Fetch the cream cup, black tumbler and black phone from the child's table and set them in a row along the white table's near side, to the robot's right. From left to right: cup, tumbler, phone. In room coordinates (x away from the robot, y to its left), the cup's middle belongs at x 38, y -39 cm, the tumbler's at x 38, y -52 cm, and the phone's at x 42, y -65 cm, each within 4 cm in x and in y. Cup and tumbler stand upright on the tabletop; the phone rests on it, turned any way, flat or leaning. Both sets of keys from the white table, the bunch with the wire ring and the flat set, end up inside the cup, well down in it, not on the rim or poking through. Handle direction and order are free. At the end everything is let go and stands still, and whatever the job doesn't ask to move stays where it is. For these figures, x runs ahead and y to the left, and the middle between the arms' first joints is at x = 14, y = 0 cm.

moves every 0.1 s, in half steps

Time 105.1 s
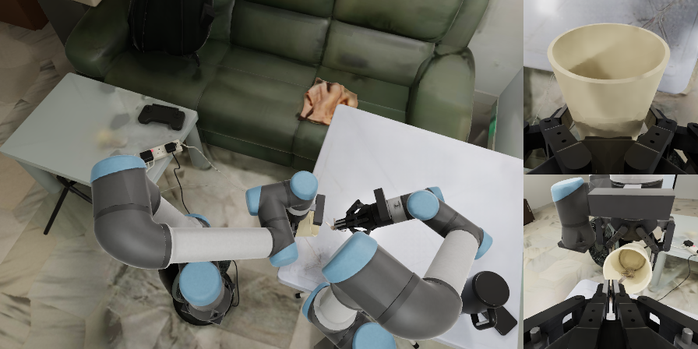C562 R557795363411545493495506600003 L524814371495600501483500402079

R469480498495520509497
R485490499499510504497
R494496500
hold
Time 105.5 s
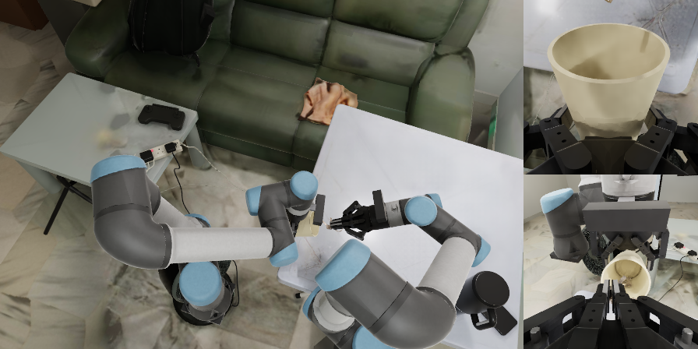C562 R554793362409542498501508600003 L524814371495600501483500402079

hold
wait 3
R480516510
R429550526499500497497
R376580535
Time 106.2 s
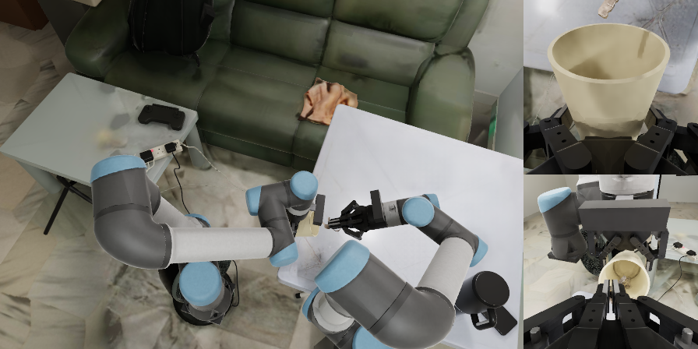C562 R551795364410543499502507600003 L524814371495600501483500402079

R359584534
R384566523
R420542512
R454524503
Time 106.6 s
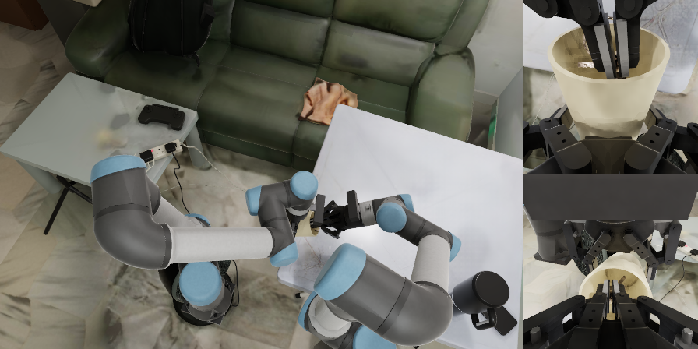C562 R537803367410543499502508600003 L524814371495600501483500402079

R477512500
R490506499
hold
R504498499
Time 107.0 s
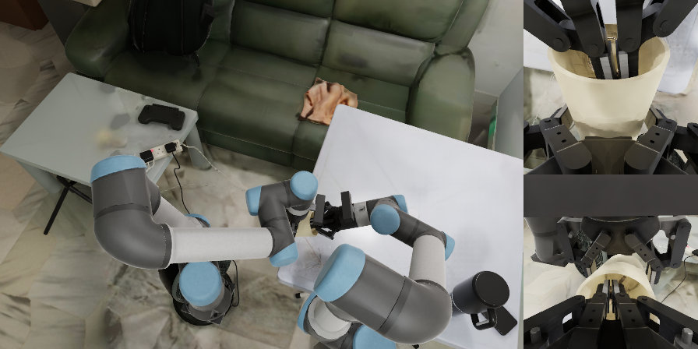C562 R534805367410543498502508600003 L524814371495600501483500402079

R508496501
R508496501
R508496501
R508498501
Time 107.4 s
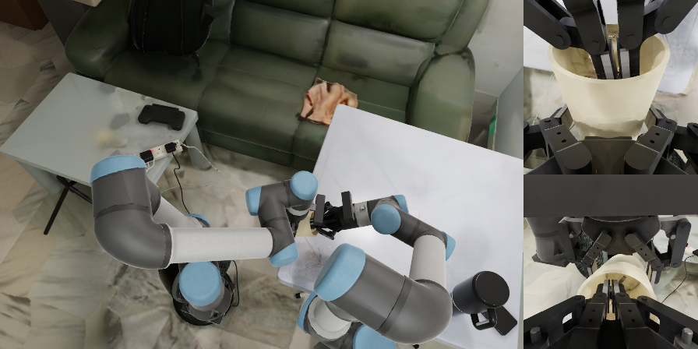C562 R535805367410543498502508600003 L524814371495600501483500402079

R506498502
hold
hold
hold
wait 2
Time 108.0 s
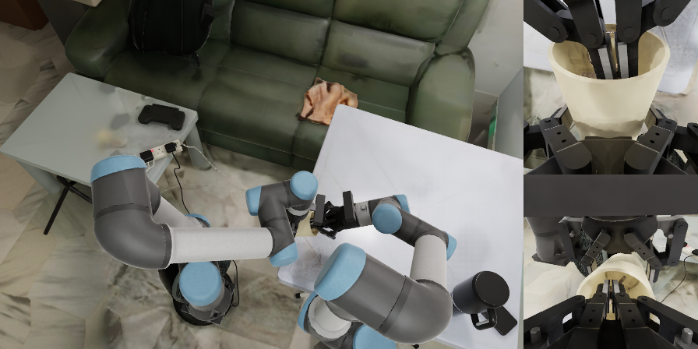C562 R536805367410543498502508600003 L524814371495600501483500402079

R498500499500500500514
R498500499500500500507
R498500499500500500507
R498500499500500500507
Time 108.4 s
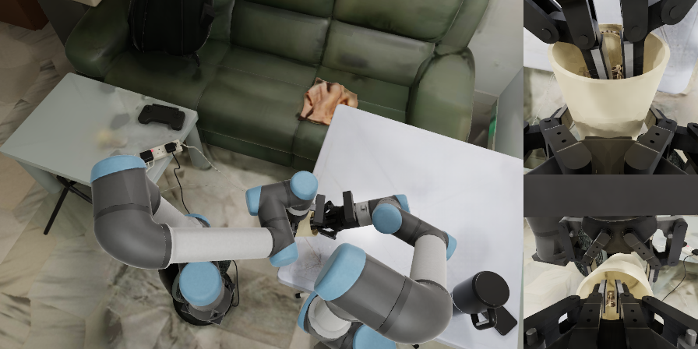C562 R536805367410543498502508600011 L524814371495600501483500402079

hold
hold
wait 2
R525488496
R579458485
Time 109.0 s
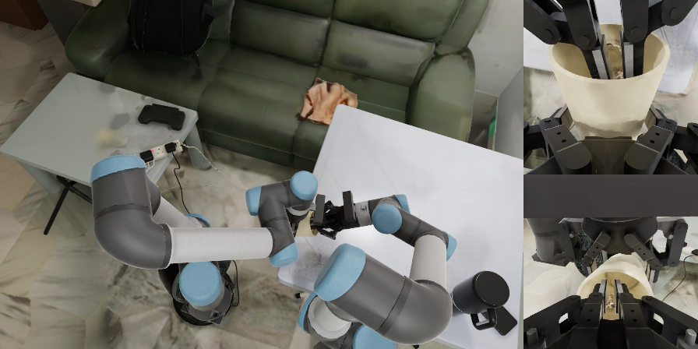C562 R536804367410543498502508600010 L524814371495600501483500402079

R629426471
R640414464501500503500
R612428469
R576450478
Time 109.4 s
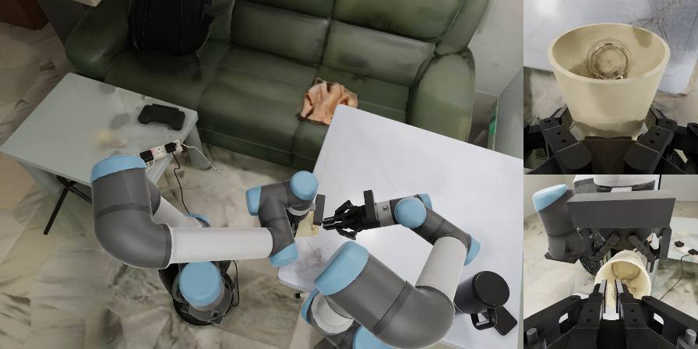C562 R550796364409542498502508600010 L524814371495600501483500402079

R543470485
R523484493
R511492498
R509496499
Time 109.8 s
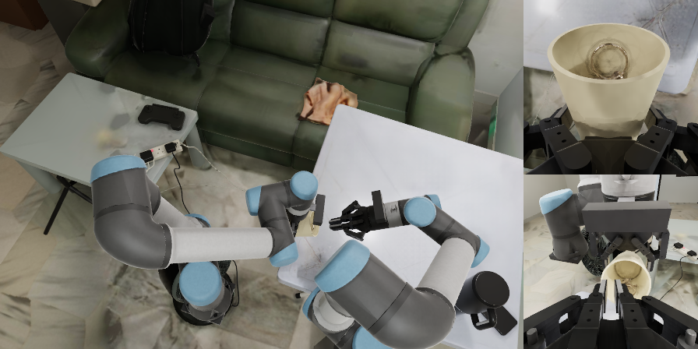C562 R554793362409542498502508600010 L524814371495600501483500402079

R506498500
hold
hold
hold
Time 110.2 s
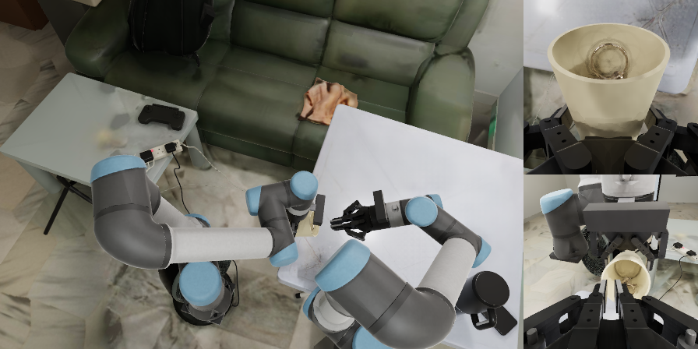C562 R554793362409542499502508600010 L524814371495600501483500402079

hold
hold
R497500501500500500540
R497500501500500500540
R497500501500500500540
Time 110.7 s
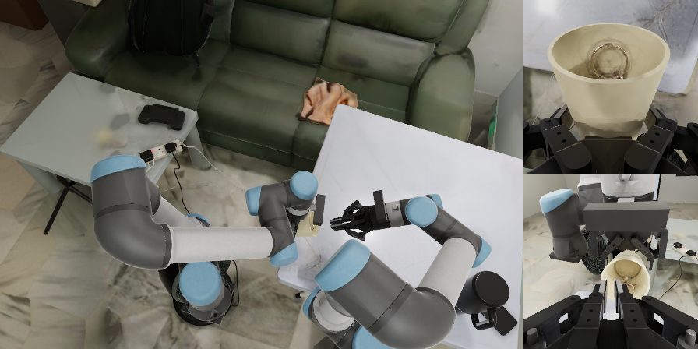C562 R554793362409542499502508600015 L524814371495600501483500402079

R498500499500500500540
R498500499500500500540
R498500499500500500540
R498500499500500500536
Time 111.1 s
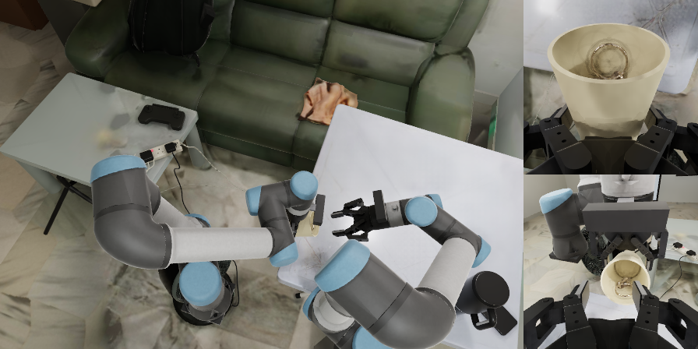C562 R554793362409542499502508600054 L524814371495600501483500402079

R498500499500500500535
R498500499500500500527
R500500500500500500515
hold
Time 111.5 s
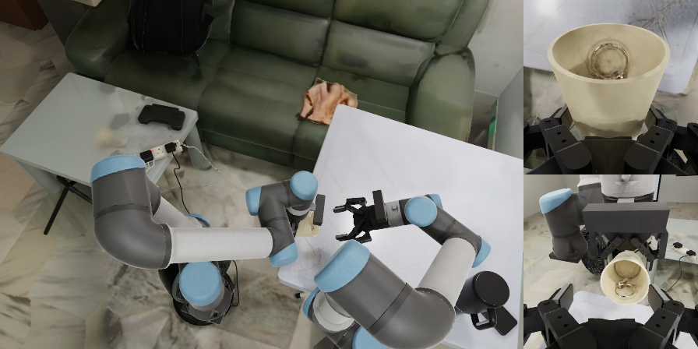C562 R554793363409542499502507600085 L524814371495600501483500402079

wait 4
R503496499500498500500
R510482495507492498500
R521462488517486493500
R535436478527478488500
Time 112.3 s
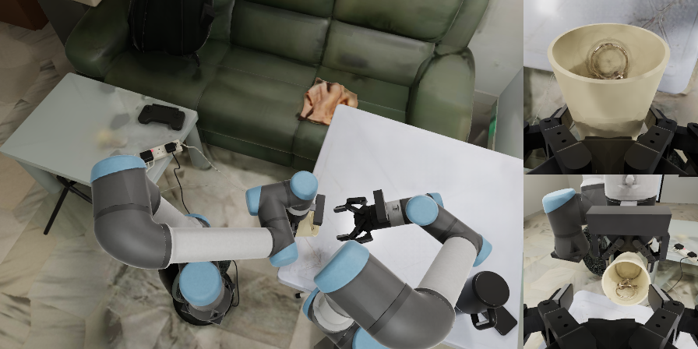C562 R555791362410543497499505600085 L524814371495600501483500402079

R547408468539468484500
R556380454549458481500
R560356438556450479500
R558334419562442479500
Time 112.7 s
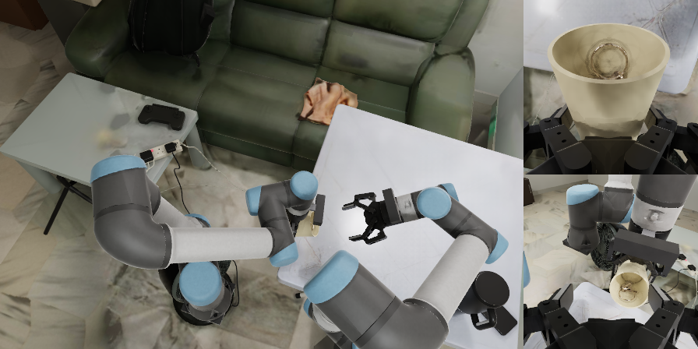C562 R561778357414550492483487598085 L524814371495600501483500402079

R552318399565436478500
R539306380565430478500
R524300364565426478500
R507300352562422479500
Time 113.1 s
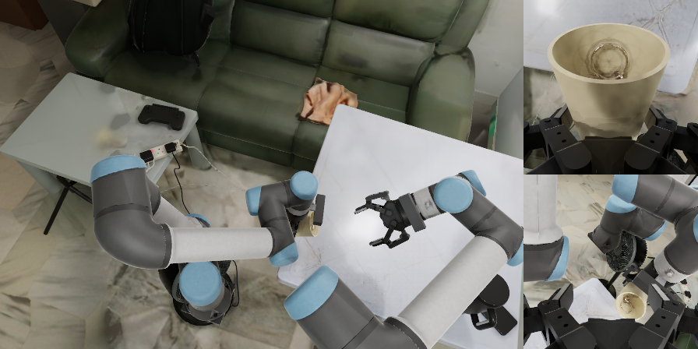C562 R566756344422561484455464582085 L524814371495600501483500402079

R489306344557422482500
R473318340550424484500
R460336342545428486500
R452356352537434490500
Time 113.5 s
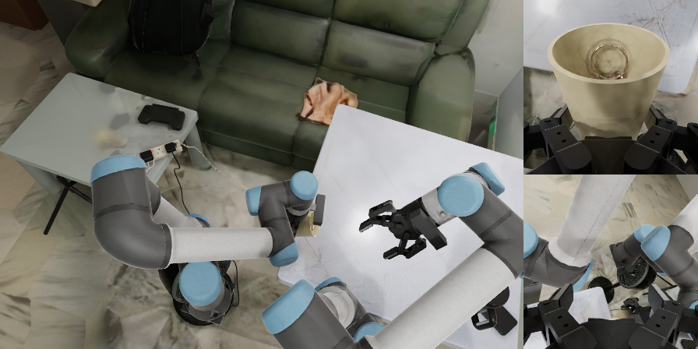C562 R564734325433571476430453554085 L524814371495600501483500402079

R449380366530442492500
R451406390523452493500
R461432417517466495500
R474458447510478497500
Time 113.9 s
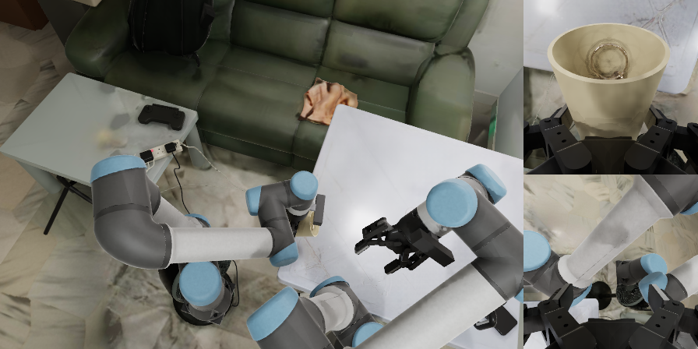C562 R558722311441575471420450533085 L524814371495600501483500402079

R485476469505488498500
R493486485503494499500
R496492492
R499496496
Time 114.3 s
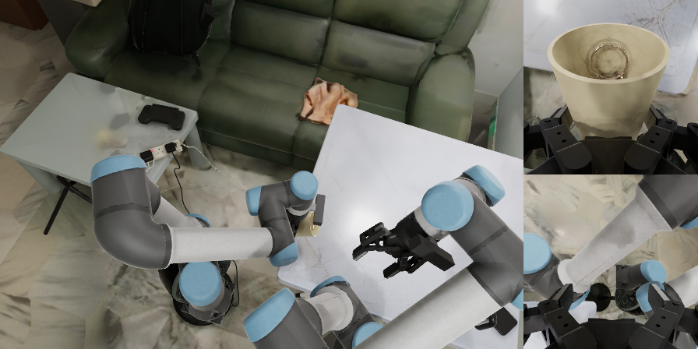C562 R557720309443576470418450529085 L524814371495600501483500402079

R501496498
hold
hold
R501498498503496499500
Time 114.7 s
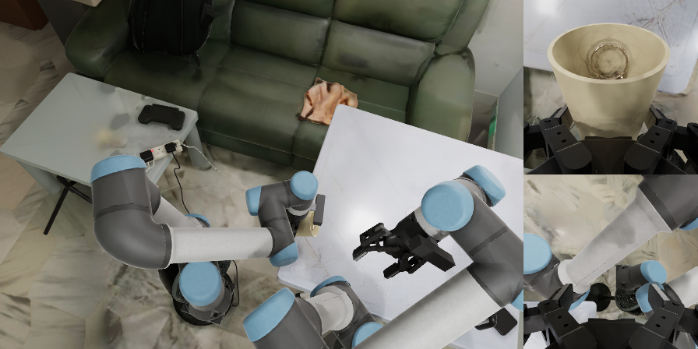C562 R557719308443576470418450529085 L524814371495600501483500402079

R499498496506484496500
R498496493513468494500
R496490488523446489500
R494484485532422486500
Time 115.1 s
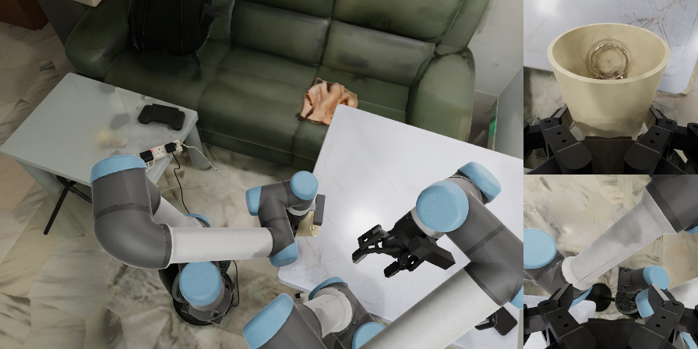C562 R557719307449579467414451516085 L524814371495600501483500402079

R493476483541398485500
R491468482548378483500
R491458482553360482500
R489448483555344481500
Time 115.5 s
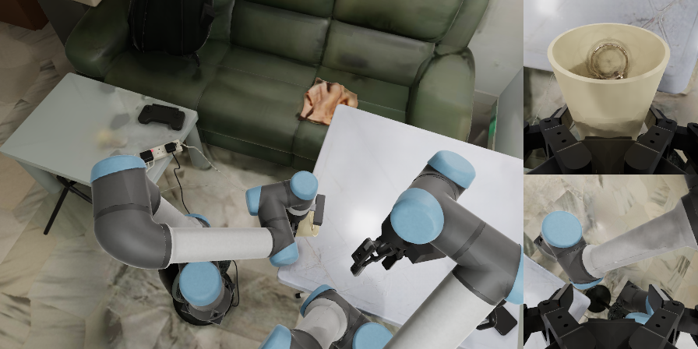C562 R556715305472589464415459466085 L524814371495600501483500402079

R486436487557332482500
R481424489557324482500
R474412489555320481500
R470402488553318480500
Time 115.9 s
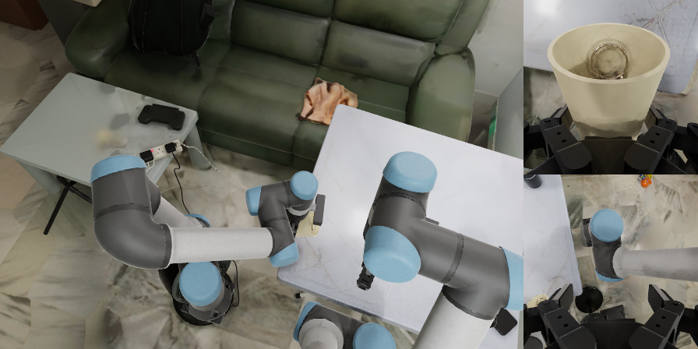C562 R554706303501597477460480411085 L524814371495600501483500402079

R465394486551322480500
R464390483550328479500
R463388479547338480500
R464392475543352481500
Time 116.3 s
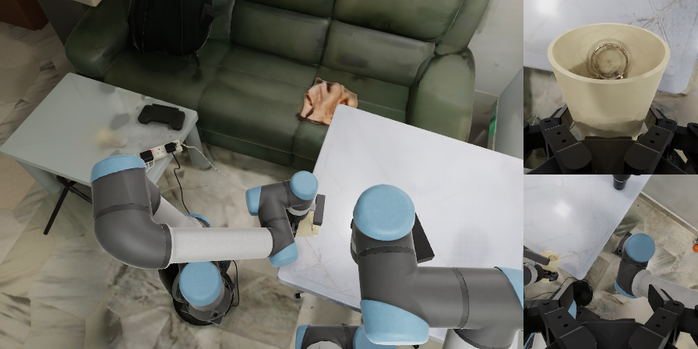C562 R550694302517598506530501404085 L524814371495600501483500402079

R467398474540368482500
R471410473535388485500
R479426476528410486500
R483446481520436490500
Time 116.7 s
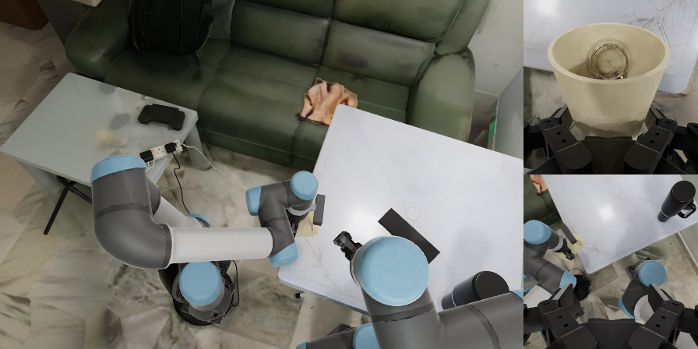C562 R547682299515595528571509431085 L524814371495600501483500402079

R489466488515460494500
R494480492508476496500
R497490497504488499500
R499496497503494499500
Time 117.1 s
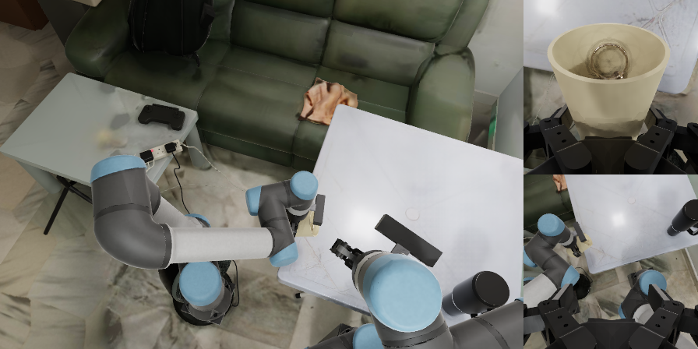C562 R546679297513593534580511441085 L524814371495600501483500402079

hold
hold
hold
hold
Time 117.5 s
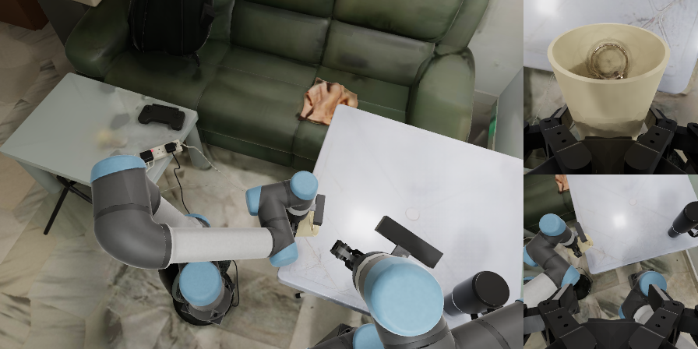C562 R546679297513593535581511442085 L524814371495600501483500402079

hold
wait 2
L506500500
L522502497499500496490
L547502493497500490490
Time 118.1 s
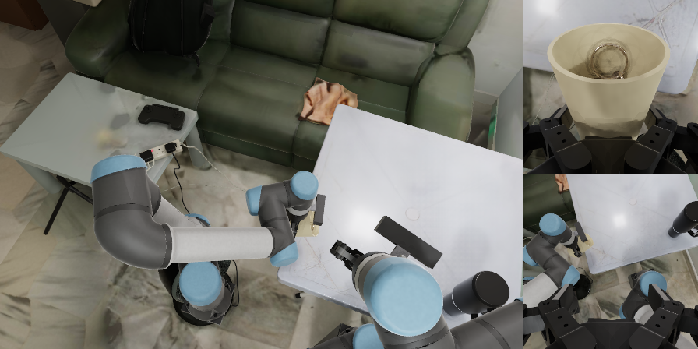C562 R546679297513593535581511442085 L524815371495600501483500402079

L580504490495502483490
L614504482493504477490
L644506476492506470490
L672506467490508463490
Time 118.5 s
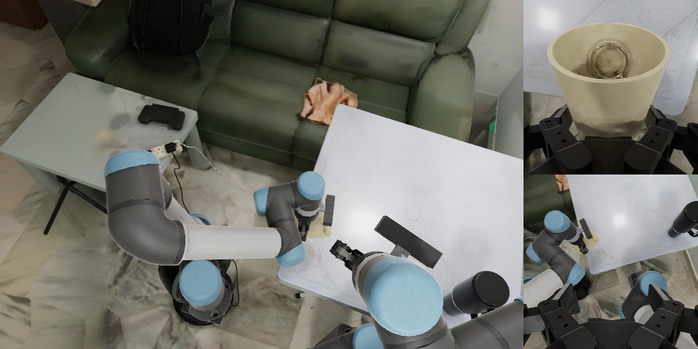C562 R546679297513593535581511442085 L536815369504600498481499402079

L695508458487508457490
L713508449485510452490
L725508438484512448490
L732508428481516445490
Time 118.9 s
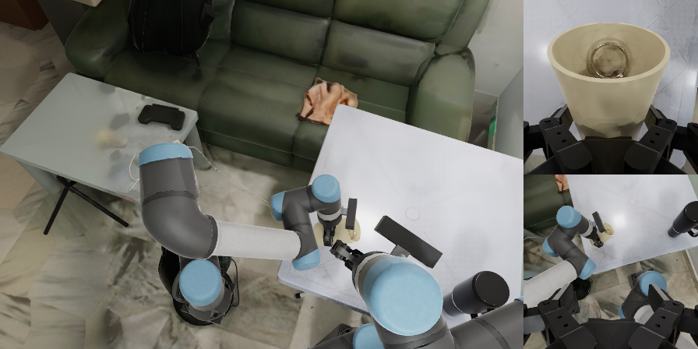C562 R546679297513593535581511442085 L561816364522597492477497403079

L732510418480518442490
L727510407480520442490
L716512397478522442490
L701514390477524443490
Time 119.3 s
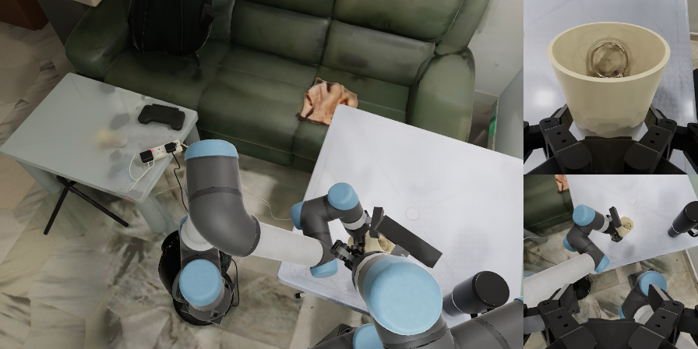C562 R546679297513593535581511442085 L588817353544588482469496405079

L684516384477526443490
L664518381479528446490
L641520382480528449490
L618522384481526451490
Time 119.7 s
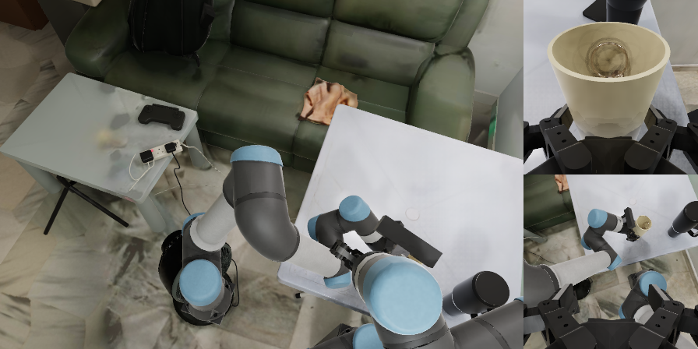C562 R546679297513593535581511442085 L609819340560574469458496409079

L596522389482526454490
L576522397483524458490
L557522408485522463490
L542520421488520468490
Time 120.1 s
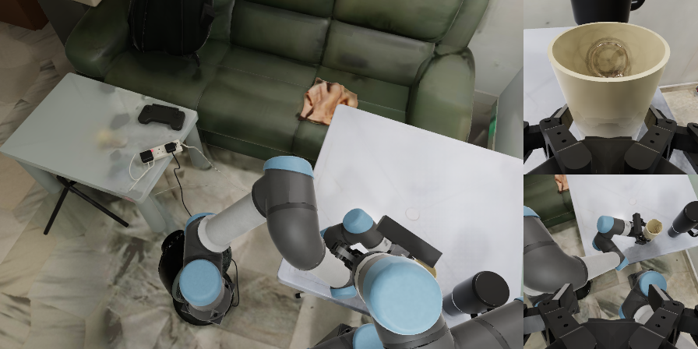C562 R546679297513593535581511442085 L619822327568560458448498414079

L529516436490516475490
L519512452493512483490
L511508468495508490490
L507506481498504495490
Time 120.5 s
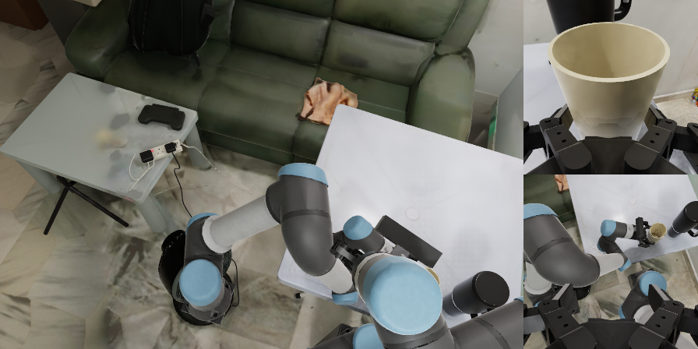C562 R546679297513593535581511442085 L621823321570553452444500417079

L504504489
L502504494
L501502496
L501502496
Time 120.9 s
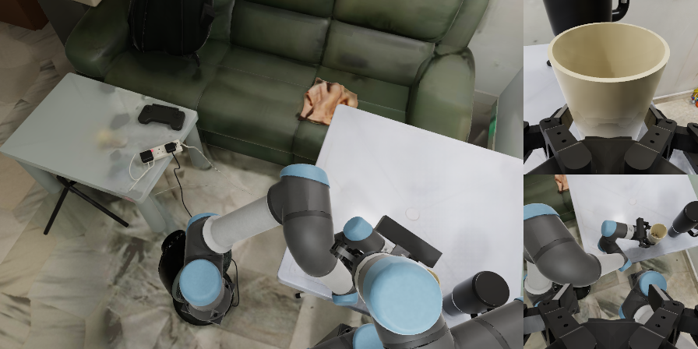C562 R546679297513593535581511442085 L622824321570552451443500418079

hold
hold
hold
hold
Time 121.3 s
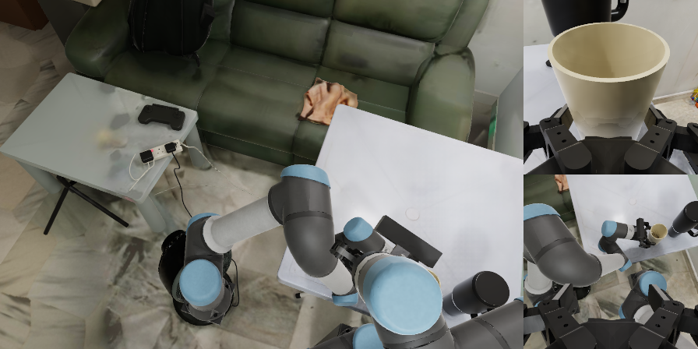C562 R546679297513593535581511442085 L622824320570552451443500418079

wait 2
L499504502
L499506502
L499510502
L499510502
L499512502
L499510502
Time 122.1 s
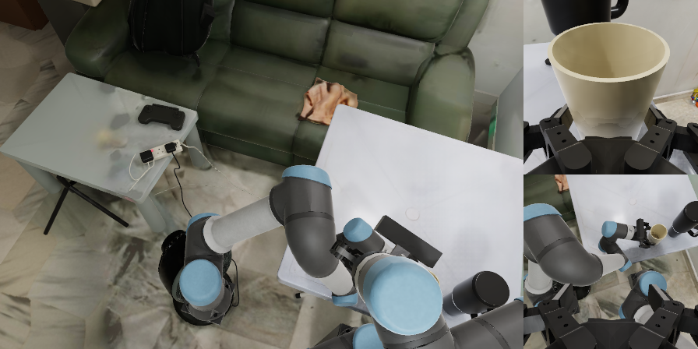C562 R546679297513593535581511442085 L622825320570552451443500418079

L500510500
L500508500
L502508501
L501508503
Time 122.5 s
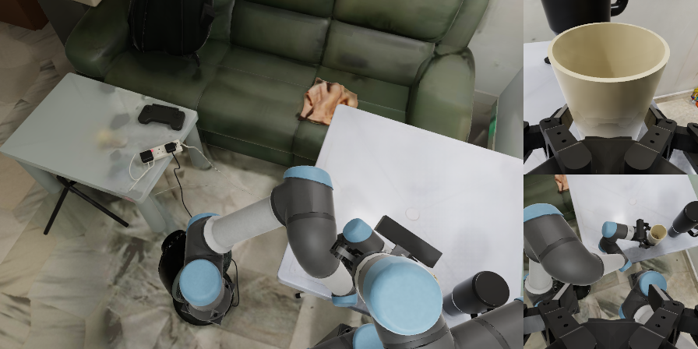C562 R546679297513593535581511442085 L622826320570552451443500418079

L501508503
L499508502
L499508502
L499508502
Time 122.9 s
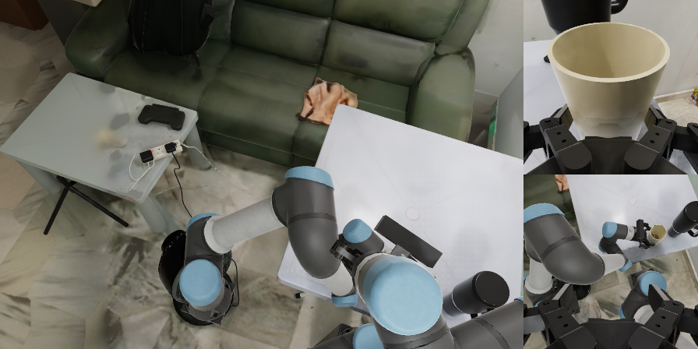C562 R546679297513593535581511442085 L622827320570552451443500418079

L499508502
L499508502
L499506502
L499504502
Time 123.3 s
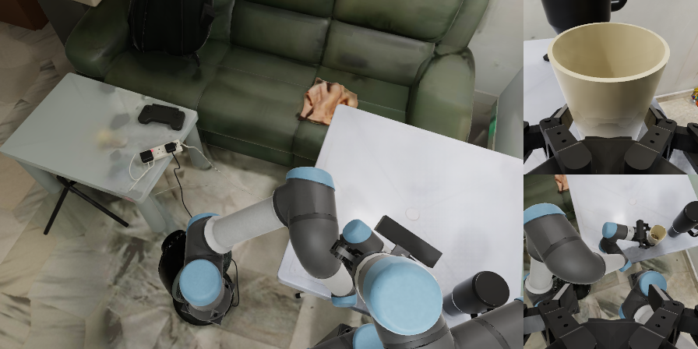C562 R546679297513593535581511442085 L622828320570552451443500418079

hold
hold
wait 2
L499500502501500498514
L499500502501500498506
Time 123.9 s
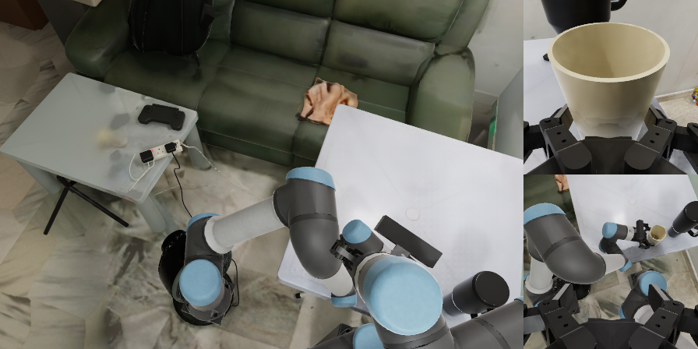C562 R546679297513593535581511442085 L622828320570552451443500418079

L500500500500500500506
L500500500500500500506
L500500500500500500505
hold
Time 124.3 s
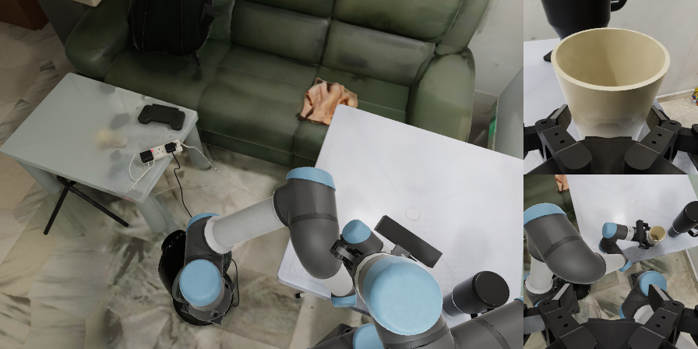C562 R546679297513593535581511442085 L622828320570552451443500418085

hold
hold
L460474529
L383428574
L343404594
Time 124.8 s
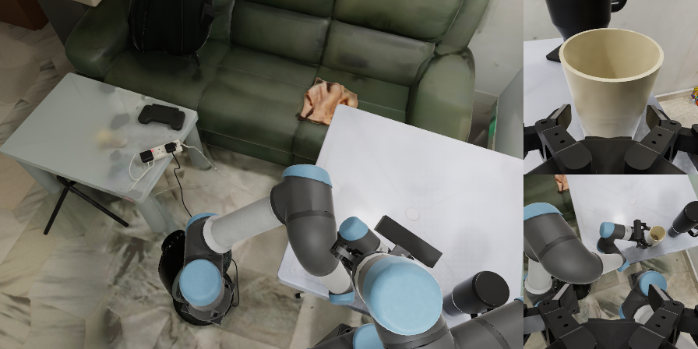C562 R546679297513593535581511442085 L617826323570552451443500418085

L360414580
L396438555
L439464530
L468480514
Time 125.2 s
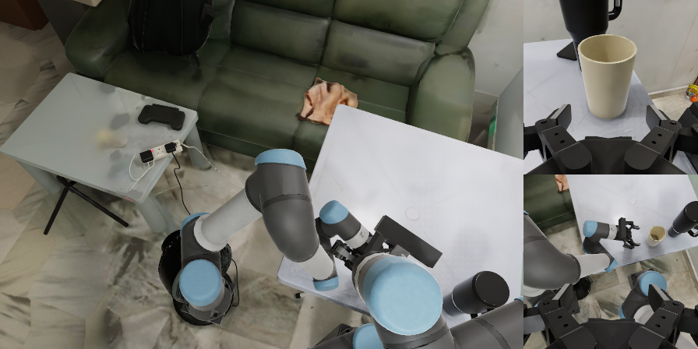C562 R546679297513593535581511442085 L603817331570552451443500418085

L485488506
L493492502
L496494501
hold
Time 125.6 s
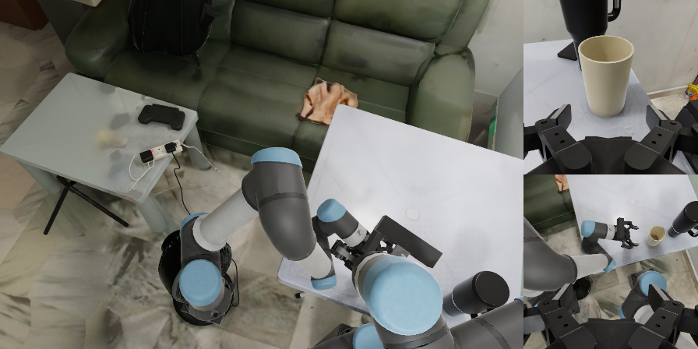C562 R546679297513593535581511442085 L602816332570552451443500418085

hold
hold
hold
hold
